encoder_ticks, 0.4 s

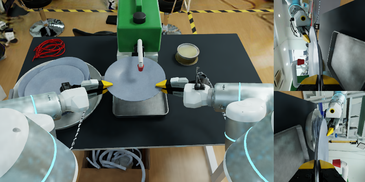R joints -78 89 -51 134 -21 78 -115, 635 -69 159, 29 91 -30, 13 27 95, 4. L joints 69 98 50 132 28 76 119, 645 124 154, 43 -87 -23, -10 21 -97, 3. Camera 57 38 845, 63 -2 -78, -2 -100 1
1158,3066,1466,3578,1806,2933,740,4,2837,3160,2612,3547,2365,2914,3402,3

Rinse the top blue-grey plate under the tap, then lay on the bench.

1150,3079,1472,3567,1812,2911,734,0,2825,3146,2622,3549,2373,2931,3401,0
